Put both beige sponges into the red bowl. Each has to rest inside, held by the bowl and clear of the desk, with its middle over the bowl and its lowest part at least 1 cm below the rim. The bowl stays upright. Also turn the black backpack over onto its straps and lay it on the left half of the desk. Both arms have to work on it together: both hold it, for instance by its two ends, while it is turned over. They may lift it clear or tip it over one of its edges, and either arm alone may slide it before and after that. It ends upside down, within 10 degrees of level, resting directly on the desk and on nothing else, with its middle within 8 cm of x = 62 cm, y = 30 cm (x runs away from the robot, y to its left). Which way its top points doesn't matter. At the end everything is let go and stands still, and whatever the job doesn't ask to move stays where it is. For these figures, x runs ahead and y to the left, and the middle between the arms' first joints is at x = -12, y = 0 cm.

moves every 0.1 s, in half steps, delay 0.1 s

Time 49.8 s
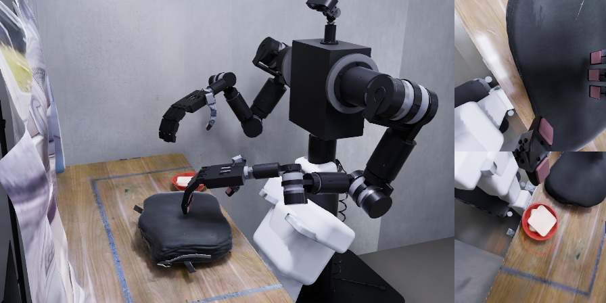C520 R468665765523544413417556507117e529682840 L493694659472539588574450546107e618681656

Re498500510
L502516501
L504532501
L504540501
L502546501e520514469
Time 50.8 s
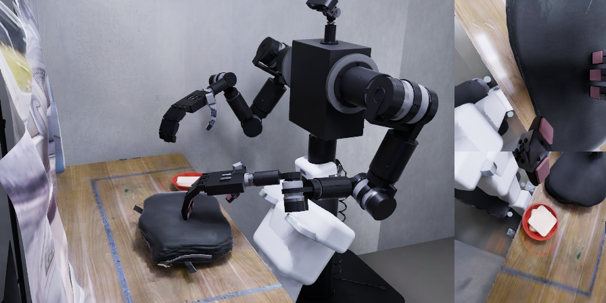C520 R468665765523544413418556507117e529682841 L493701660472539588574451546107e621683654

hold
hold
L500504500
L500510500
L502508501
L502504501
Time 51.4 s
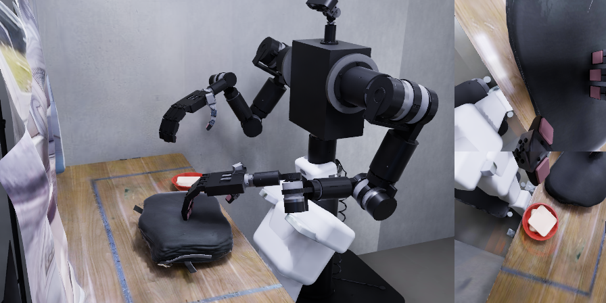C520 R468665765523544413418556507117e529682841 L493702660472539588574451546107e621683653

L498504489e498506478
L496504477
L495504479
L495502479
L494502475
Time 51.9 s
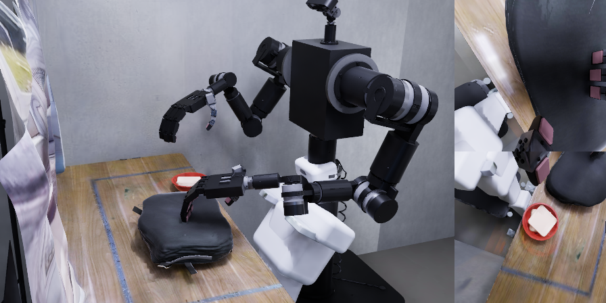C520 R468665765523544413418556507117e529682841 L492702656472539588574451546107e620684649

L495500473
L495500473
L494500475
L495500473
L495502473
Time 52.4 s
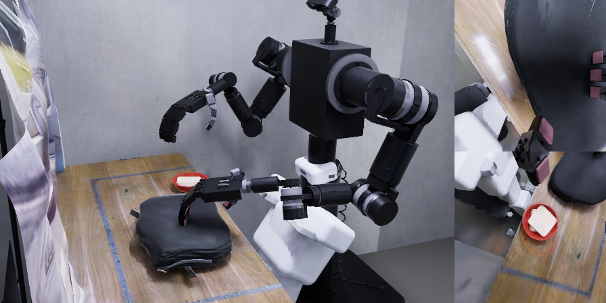C520 R468665765523544413418556507117e529682841 L491702649472539588574451546107e618684644

L493502472
L494500470
L495500473
L494502475
L495502473
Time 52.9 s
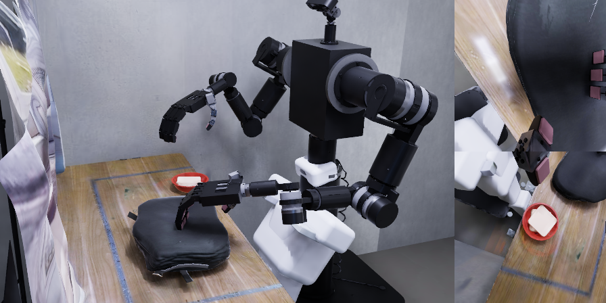C520 R468665765523544413418556507117e529682841 L489702642472539588574451546107e616685639

L495500473
L495500473
L494500475
L494500475
L495500473
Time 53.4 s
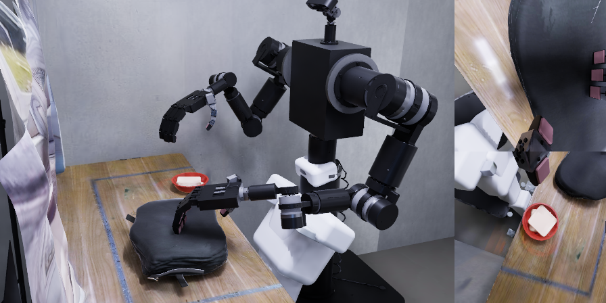C520 R468665765523544413418556507117e529682841 L488703635472539588574451546107e614684634

L496502471
L493502472
L494500475
L495500473
L495500473
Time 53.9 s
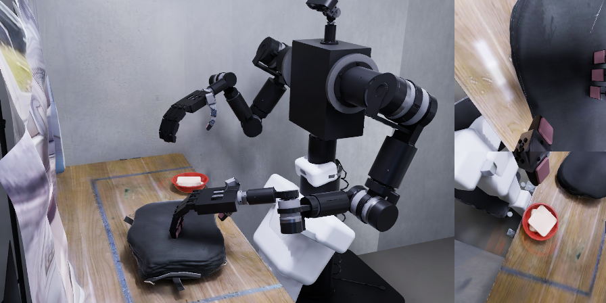C520 R468665765523544413418556507117e529682841 L486703628472539588574451546107e612684629

L495500473
L493500472
L494500475
L496500475
L494500475
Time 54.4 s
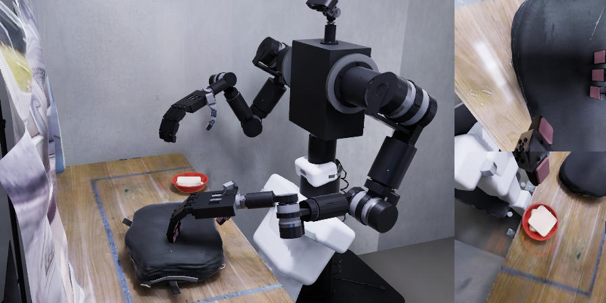C520 R468665765523544413418556507117e529682841 L485703621472539588574451546107e610683624

L494500476
L497500480
L497502480
L496502482e490496498
L499500487e491496501
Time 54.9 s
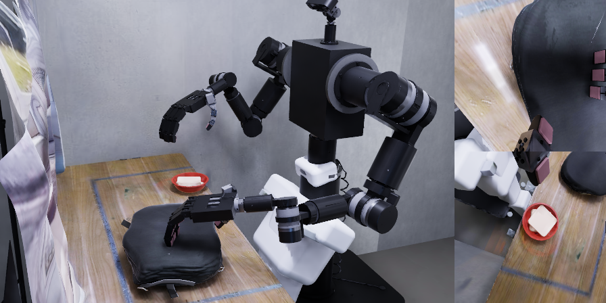C520 R468665765523544413418556507117e529682841 L484703615472539588574451546107e608682621

L498500489
L498500489
L498500489
L498502489
L498502489
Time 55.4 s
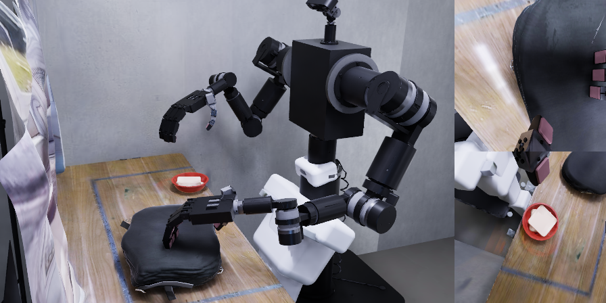C520 R468665765523544413418556507117e529682841 L483703612472539588574451546107e606681620

L499500491
L499500491
L498500493
L498500493
L500502494
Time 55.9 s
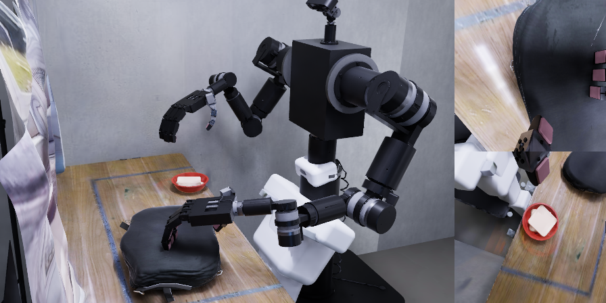C520 R468665765523544413418556507117e529682841 L483703610472539588574451546107e605681619

L500502494
L500502496
L500500496
L500500494
L498502493
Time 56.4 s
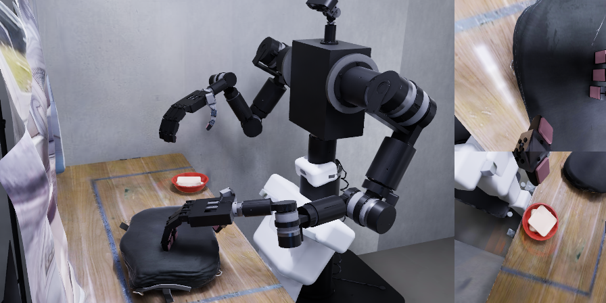C520 R468665765523544413418556507117e529682841 L482703608472539588574451546107e605681618

L498502495
L500500496
L500500494
L500500494
L500500496
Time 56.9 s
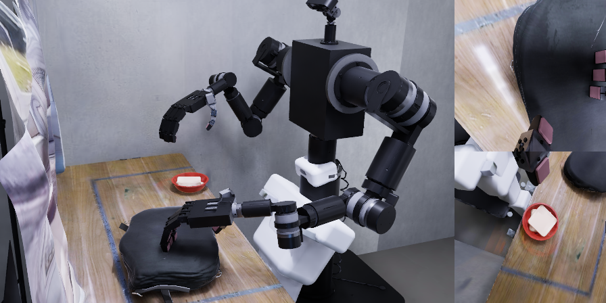C520 R468665765523544413418556507117e529682841 L482703607472539588574451546107e604680617

hold
hold
L501502498
hold
hold
L500500500
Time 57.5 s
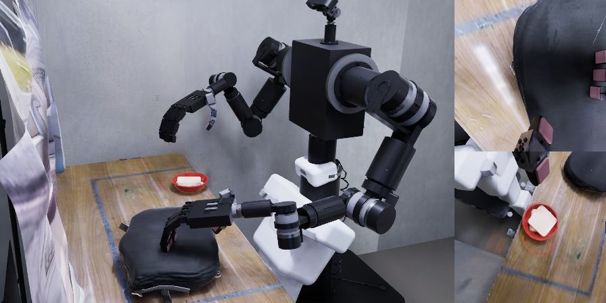C520 R468665765523544413418556507117e529682841 L482703607472539588574451546107e604680617

hold
L500498500
L499498502
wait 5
L500506500
L500512500
L500508489
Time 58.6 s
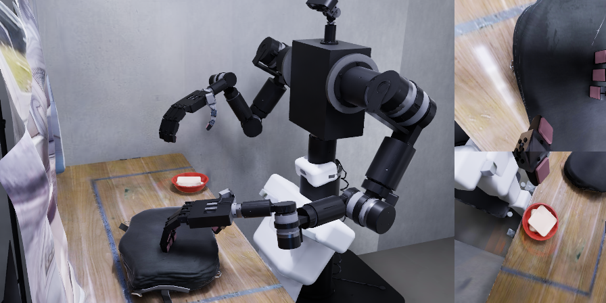C520 R468665765523544413418556507117e529682841 L482704607472539588574451546107e604680616

L499502478
L497500463
L495502451
L494500447
L500500500
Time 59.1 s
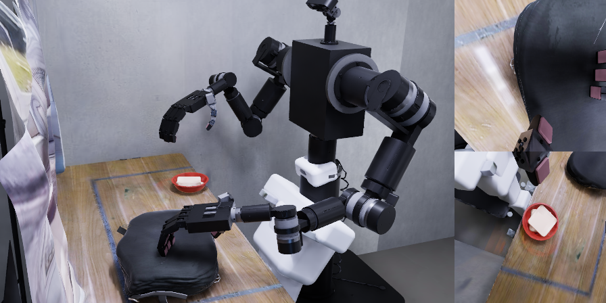C520 R468665765523544413418556507117e529682841 L481704598472539588574451545107e603679613

L500500500
L500506487
L499498491
hold
hold
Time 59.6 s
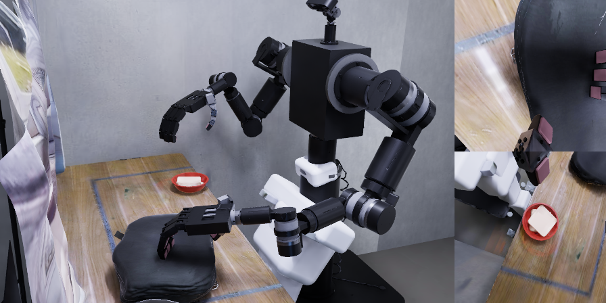C520 R468665765523544413418556507117e529682841 L481704598472539588574451546107e602678611

hold
L500486500
L500470500
L505450498
L511434498
L537438492
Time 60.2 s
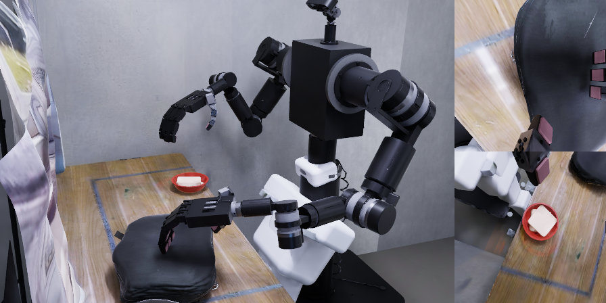C520 R468665765523544413418556507117e529682841 L482696598472538588574450545107e603678609

L561448486
L579464482498502499506
L590476482498502499506
L592480481e563516497
L594480481e561512501
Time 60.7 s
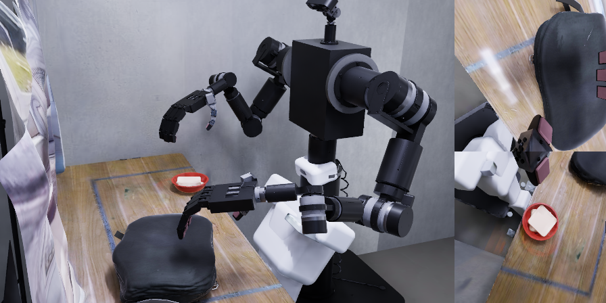C520 R468665765523544413418556507117e529682841 L501684595473539588574451545112e614680604

L592478483500498500506
L592480483500498500505
L551490489
L512500496
hold
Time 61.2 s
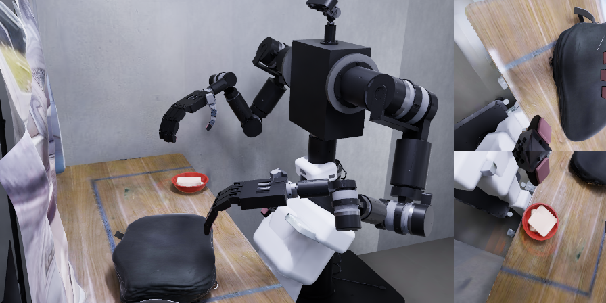C520 R468665765523544413418556507117e529682841 L521679591472539588574451546117e628682603

hold
hold
hold
hold
hold
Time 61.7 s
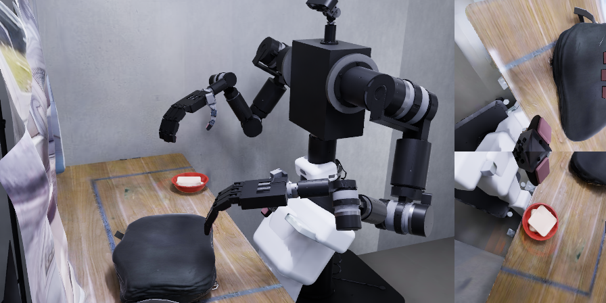C520 R468665765523544413418556507117e529682841 L521679591472539588574451546117e628682603

hold
hold
hold
hold
hold
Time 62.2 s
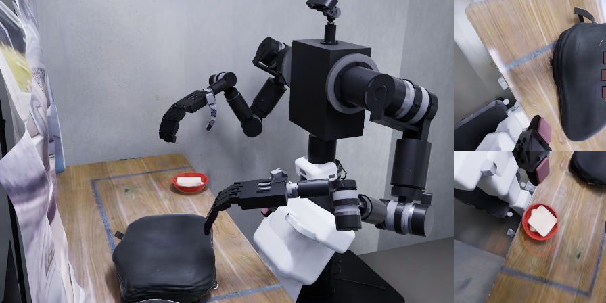C520 R468665765523544413418556507117e529682841 L521679591472539588574451546117e628682603

hold
hold
hold
hold
hold
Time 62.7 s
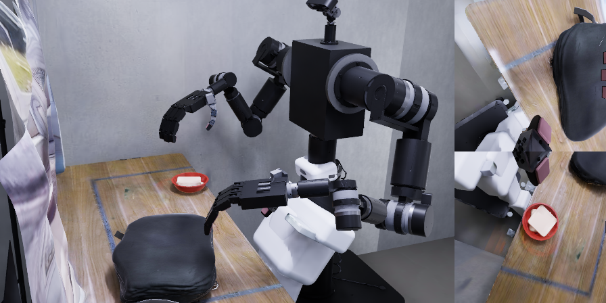C520 R468665765523544413418556507117e529682841 L521679591472539588574451546117e628682603

done
